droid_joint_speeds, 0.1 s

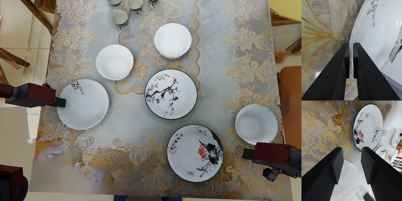R joints 134 -36 39 107 -96 72 -123, 276 -327 121, 11 50 -86, 26 82 51, 30. L joints -112 -99 90 -88 -28 105 -12, 438 285 25, 1 -58 -82, 0 -82 58, 4. Camera 264 -62 787, 24 4 -97, 3 -100 -3

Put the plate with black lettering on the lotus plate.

[0.45, 0.19, 0.02, -0.30, -0.01, 0.54, 0.23, 0.57, 0.00, 0.00, 0.00, 0.00, 0.00, 0.00, 0.00, 1.00]
